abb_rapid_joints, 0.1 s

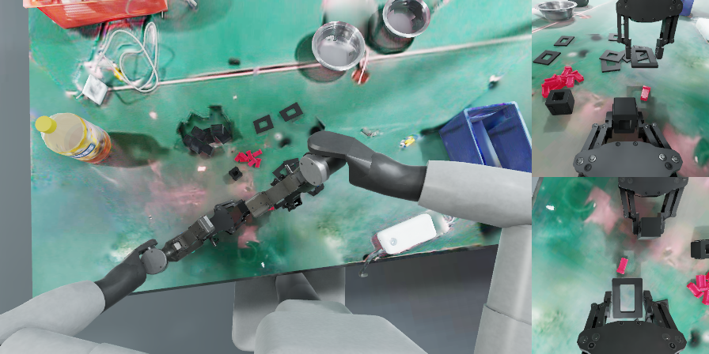R joints 96 11 -113 -89 42 26 52, 316 81 66, -20 27 -94, 80 59 0, 43. L joints -59 81 128 -106 -46 -44 -1, 284 183 21, 55 -78 -29, -81 -58 0, 30. Camera 258 118 857, 14 1 -99, 5 -100 0
T_ROB_R: MoveAbsJ [95.7,10.6,-112.8,-89.3,41.9,26.1,52.2], vmax, fine, tool0;
T_ROB_R: g_MoveTo 43.2;
T_ROB_L: MoveAbsJ [-58.8,80.6,128.3,-106.4,-46.4,-44.4,-1.4], vmax, fine, tool0;
T_ROB_L: g_MoveTo 30.3;

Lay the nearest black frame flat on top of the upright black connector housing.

T_ROB_R: MoveAbsJ [93.4,11.4,-107.7,-93.9,49.5,41.1,42.2], vmax, fine, tool0;
T_ROB_R: g_MoveTo 32.8;
T_ROB_L: g_MoveTo 24.7;
